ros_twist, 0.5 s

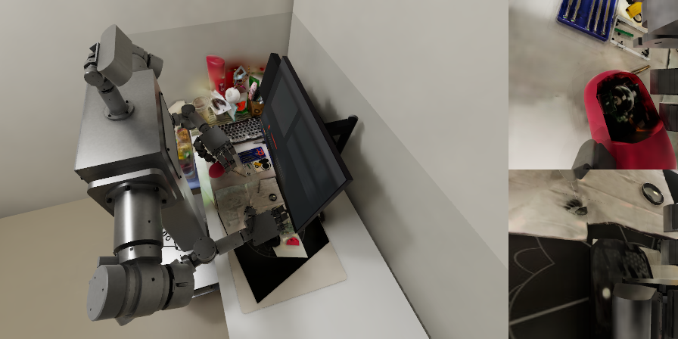R 333 -141 44, 3 63 -77, -92 32 23, 70, tips -59 -52 145, -79 -133 144, -54 -151 141, -6 -90 64. L 223 139 72, -7 -5 -100, 74 -67 -1, 48, tips -57 82 129, -68 144 127, -40 155 127, -11 105 32. Camera 181 -537 973, 16 55 -82, 96 -28 0

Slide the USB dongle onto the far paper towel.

right_twist: {linear: {x: 0.014, y: 0.001, z: 0.010}, angular: {x: -0.07, y: -0.10, z: -0.01}}
right_gripper: {position: 0.072}
right_thumb: {thumb_x: 0.000, thumb_y: 0.000, thumb_z: 0.000}
right_index: {index_x: 0.000, index_y: 0.000, index_z: 0.000}
right_middle: {middle_x: -0.001, middle_y: -0.003, middle_z: 0.001}
right_ring: {ring_x: 0.000, ring_y: 0.000, ring_z: 0.000}
left_twist: {linear: {x: 0.000, y: 0.000, z: 0.000}, angular: {x: 0.00, y: 0.00, z: 0.00}}
left_gripper: {position: 0.047}
left_thumb: {thumb_x: 0.000, thumb_y: 0.000, thumb_z: 0.000}
left_index: {index_x: 0.000, index_y: 0.000, index_z: 0.000}
left_middle: {middle_x: 0.000, middle_y: 0.000, middle_z: 0.000}
left_ring: {ring_x: 0.000, ring_y: 0.000, ring_z: 0.000}
